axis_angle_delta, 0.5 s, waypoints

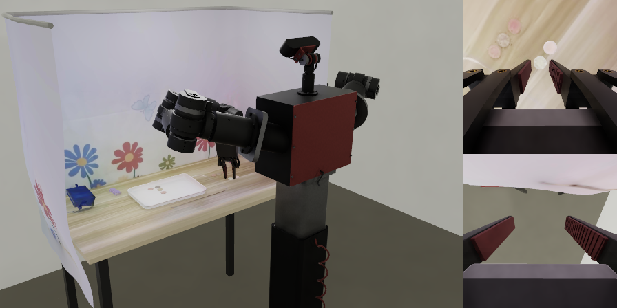R 447 -439 140, 1 1 -100, 100 -1 1, 86. L 472 -112 24, 17 -25 -95, -82 -57 1, 33. Camera -1043 1142 848, 72 -60 -34, -64 -77 0

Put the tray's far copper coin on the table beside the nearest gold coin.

right position: 0.0 0.0 0.0; rotation: -0.42 0.81 -0.41 0.1
left position: 4.8 13.8 4.6; rotation: 0.61 0.52 0.59 9.2; gripper: 3.2
